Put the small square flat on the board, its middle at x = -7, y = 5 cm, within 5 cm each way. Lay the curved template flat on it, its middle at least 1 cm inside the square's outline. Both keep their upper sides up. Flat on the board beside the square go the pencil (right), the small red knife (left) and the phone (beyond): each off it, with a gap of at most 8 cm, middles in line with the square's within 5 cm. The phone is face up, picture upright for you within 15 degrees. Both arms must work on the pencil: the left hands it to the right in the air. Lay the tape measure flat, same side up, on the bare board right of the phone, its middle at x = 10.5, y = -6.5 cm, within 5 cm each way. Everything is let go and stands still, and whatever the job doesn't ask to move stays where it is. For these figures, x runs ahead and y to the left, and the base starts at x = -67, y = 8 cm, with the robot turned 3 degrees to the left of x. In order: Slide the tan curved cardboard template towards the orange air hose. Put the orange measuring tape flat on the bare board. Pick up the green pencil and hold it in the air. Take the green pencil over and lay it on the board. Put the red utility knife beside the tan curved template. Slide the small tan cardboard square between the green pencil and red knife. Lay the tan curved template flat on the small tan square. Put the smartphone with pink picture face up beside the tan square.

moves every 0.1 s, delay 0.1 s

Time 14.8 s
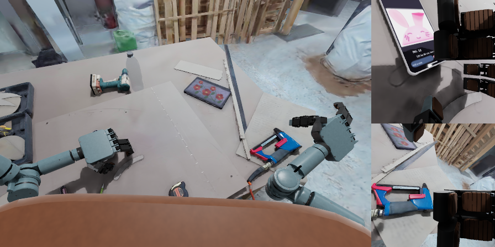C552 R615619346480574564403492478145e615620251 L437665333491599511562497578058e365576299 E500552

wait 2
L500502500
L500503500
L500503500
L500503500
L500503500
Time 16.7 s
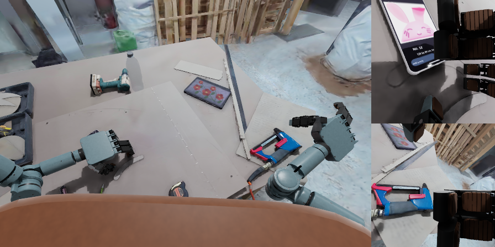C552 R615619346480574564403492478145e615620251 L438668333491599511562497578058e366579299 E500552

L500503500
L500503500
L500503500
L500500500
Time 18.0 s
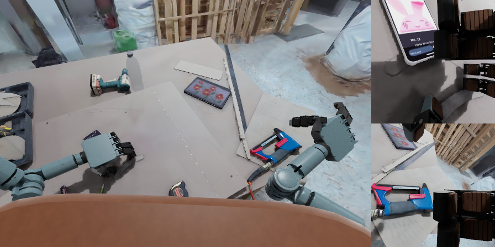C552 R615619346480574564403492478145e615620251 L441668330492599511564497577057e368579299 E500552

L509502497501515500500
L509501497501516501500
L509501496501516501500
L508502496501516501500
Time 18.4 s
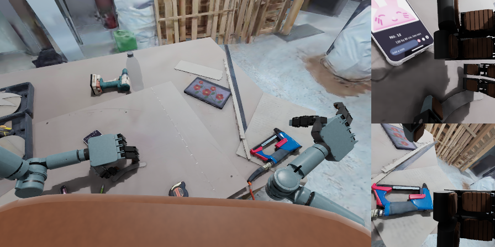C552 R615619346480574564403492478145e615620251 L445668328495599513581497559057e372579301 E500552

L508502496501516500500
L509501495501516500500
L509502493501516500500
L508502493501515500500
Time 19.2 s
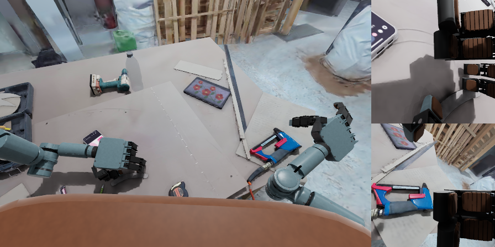C552 R615619346480574564403492478145e615620251 L450668322499599515595496530057e381581304 E500552

L503501487
L502501491
L502501491
L503501488
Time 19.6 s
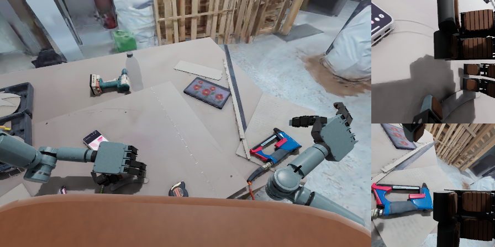C552 R615619346480574564403492478145e615620251 L451668317499599516595496530057e379580304 E500552

L502501491
L502501491
L503501488
L501501491
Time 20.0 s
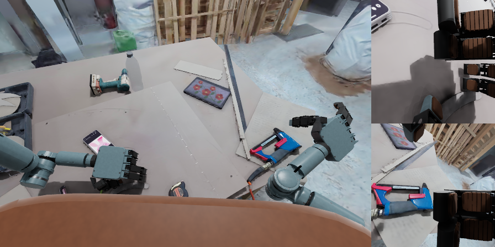C552 R615619346480574564403492478145e615620251 L452668312499599515595496530057e378579304 E500552

L502501491
L503502488
L502501491
L502501491
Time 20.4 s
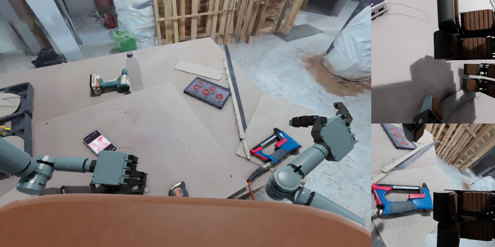C552 R615619346480574564403492478145e615620251 L453668308499599515595497530057e377578303 E500552

L503501488
L502501491
L502501491
L503501488
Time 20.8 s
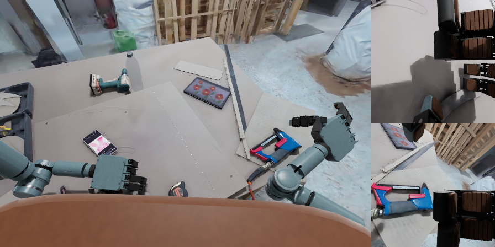C552 R615619346480574564403492478145e615620251 L454668303499599515595497530057e376578303 E500552

L502502491
L502502491
L503501488
L502501490
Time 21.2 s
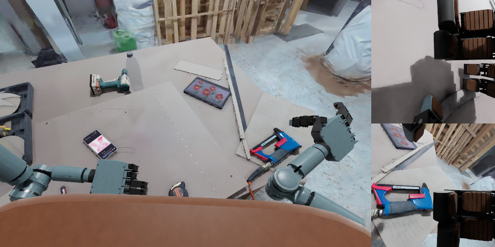C552 R615619346480574564403492478145e615620251 L455668298499599516595496530057e375579303 E500552

L502501490
L503501488
L502502491
L502502491
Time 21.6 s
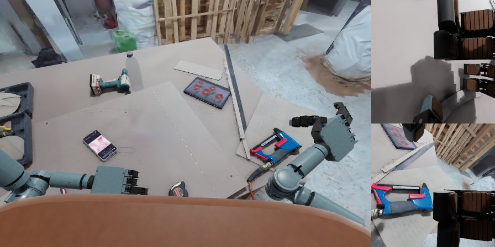C552 R615619346480574564403492478145e615620251 L456668294499599515595497530058e374579302 E500552

L503501488
L502501491
L502501491
L503502488
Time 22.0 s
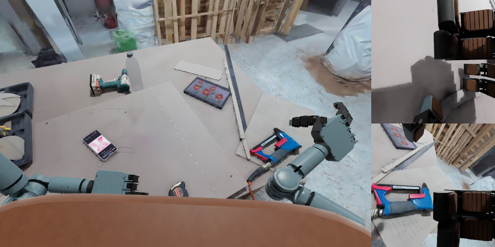C552 R615619346480574564403492478145e615620251 L456668290499599515595497530058e374580302 E500552

L502502491
L502501491
L503501488
L502501490
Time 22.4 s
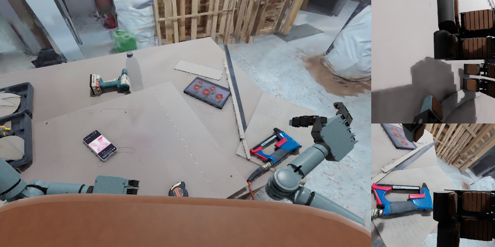C552 R615619346480574564403492478145e615620251 L457668285499599516595496530057e374581301 E500552

L503501492499508500500
L505502492499514500500
L504502497501509500500
L504501497501508499500
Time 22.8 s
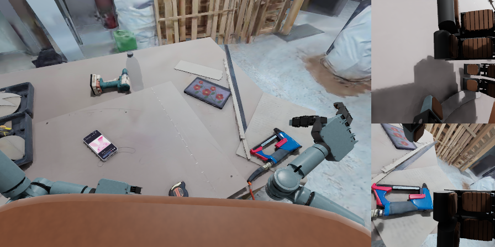C552 R615619346480574564403492478145e615620251 L459668282501599514598497518057e377580303 E500552

L504501493500511500500
L504501495501510500500
L503501496501509500500
L503501495501509500500
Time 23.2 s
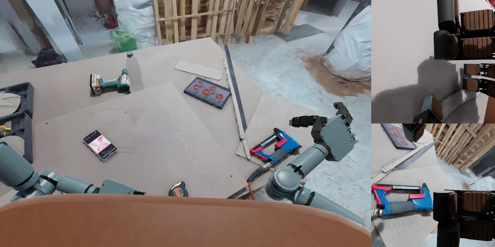C552 R615619346480574564403492478145e615620251 L460668279503599514600497503057e382580305 E500552

L502501495500509500500
L502502496500508500500
L502502496501507500500
L501501496500506500500
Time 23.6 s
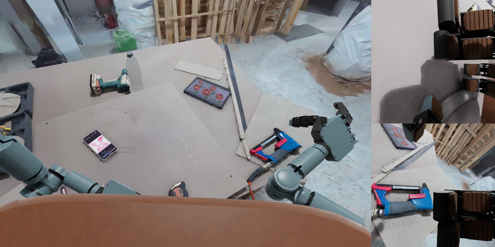C552 R615619346480574564403492478145e615620251 L461668277505599514599497490057e387579306 E500552

L501501497500505500500
L501501497501505499500
L501501497500505500500
L501502497500504500500
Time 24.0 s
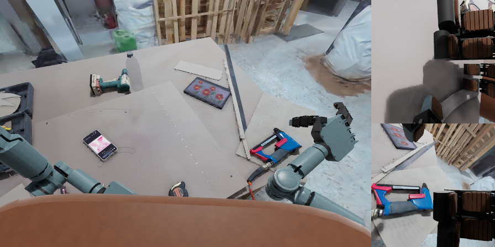C552 R615619346480574564403492478145e615620251 L461668275506599513598497482057e390579307 E500552

L501501498500503500500
L501501498500503500500
L501502498500503500500
L500502498500503500500
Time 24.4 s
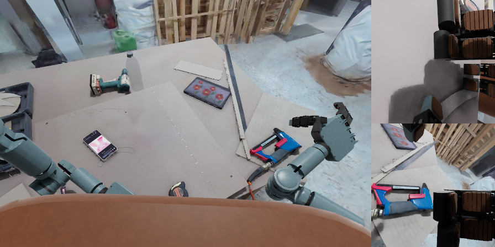C552 R615619346480574564403492478145e615620251 L461668274506599512597497478057e392579307 E500552

L500501498501504500500
L500501498500504500500
L501501499500503500500
L501501498500503500500
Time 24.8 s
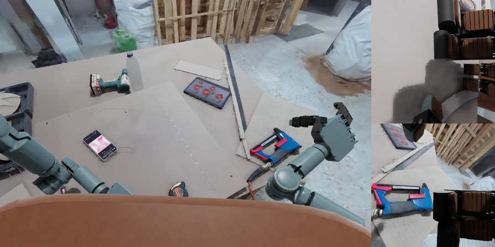C552 R615619346480574564403492478145e615620251 L461668273507599512596497473057e394579307 E500552

L500501498500503500500e500504499
L500502498500503500500e500504499
L501501499500503499500
hold
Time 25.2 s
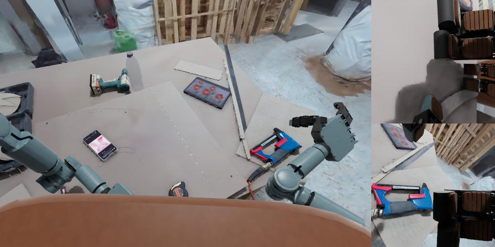C551 R614617352479574564403492476145e616617257 L461665275507599512595497470058e394577309 E500552

hold
hold
hold
L500500500
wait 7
L499501494500506500500
L498501488500512500500
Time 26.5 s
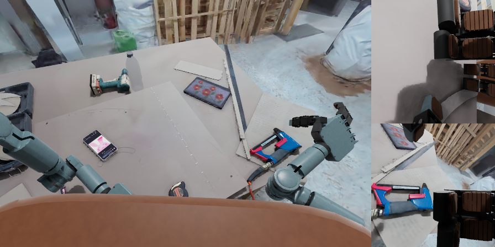C552 R615619346480574564403492478145e615620251 L460667271508599511593496464058e397580307 E500552

L500501491501510500500
L499501491501510500500
L497501489500512500500
L498502491500510500500
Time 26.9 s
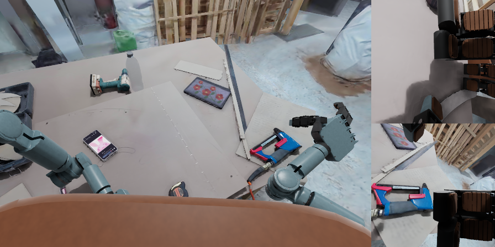C552 R615619346480574564403492478145e615620251 L459667266510599510585497448058e402580307 E500552

L501501499500504500500
L503498504
L502488502
L501479500
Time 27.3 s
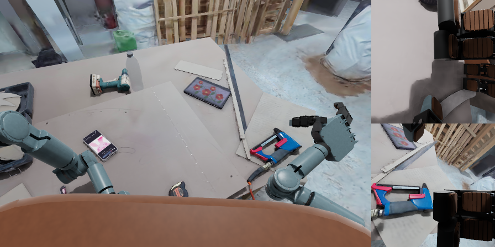C552 R615619346480574564403492478145e615620251 L460665265510599509583497444058e404578308 E500552

L492477499
L484477496
L482476494
L481476495e472478501
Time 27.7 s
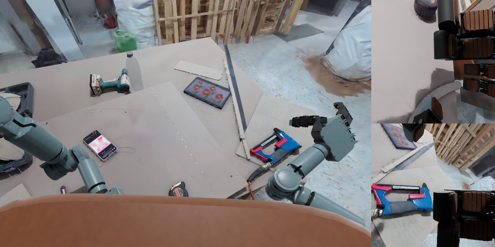C551 R614617352479574564403492476145e616617257 L455652267510599510584496446058e398566312 E500552

L484484497e473488499
L489492498
L489495497
L489495497
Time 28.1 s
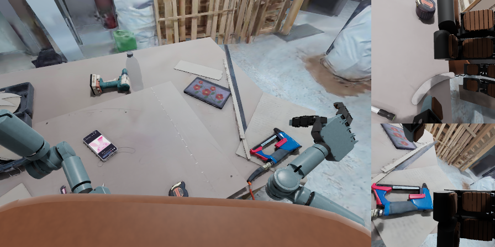C551 R614617352479574564403492476145e616617257 L449647265510599510584497446058e389560312 E500552

L489494497e480498496
L489494497e477499495
L493496499
L480484494500500500485
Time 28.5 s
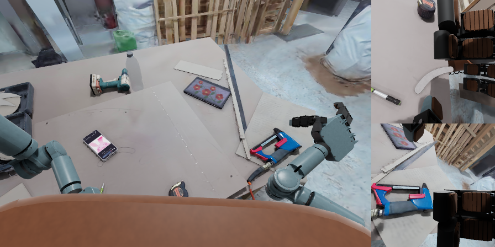C551 R614617352479574564403492476145e616617257 L444644264510599510584497446058e380556310 E500552

L467470489500500500485
L463466490501500500484e443477474
L464466490501500500487e436485464
L483481498
